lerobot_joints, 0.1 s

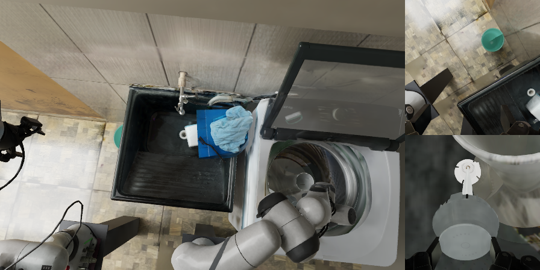R joints -45 65 -22 -92 41 128 -105, 247 -769 324, 1 37 -93, 22 -91 -35, 63. L joints -1 -33 2 -126 1 93 -58, 371 303 946, 1 0 -100, 85 -53 1, 88. Camera 282 -260 1749, 22 2 -98, 11 -99 0
{"right_j1.pos": -45.1, "right_j2.pos": 65.4, "right_j3.pos": -22.1, "right_j4.pos": -92.5, "right_j5.pos": 41.1, "right_j6.pos": 127.7, "right_j7.pos": -105.4, "right_grip.pos": 71, "left_j1.pos": -1.5, "left_j2.pos": -33.3, "left_j3.pos": 2.2, "left_j4.pos": -126.0, "left_j5.pos": 1.0, "left_j6.pos": 92.8, "left_j7.pos": -58.1, "left_grip.pos": 99}

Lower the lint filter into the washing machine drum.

{"right_j1.pos": -45.6, "right_j2.pos": 66.8, "right_j3.pos": -21.9, "right_j4.pos": -91.5, "right_j5.pos": 41.4, "right_j6.pos": 129.4, "right_j7.pos": -106.7, "right_grip.pos": 27, "left_j1.pos": -1.5, "left_j2.pos": -33.3, "left_j3.pos": 2.3, "left_j4.pos": -126.0, "left_j5.pos": 1.0, "left_j6.pos": 92.8, "left_j7.pos": -58.1, "left_grip.pos": 100}
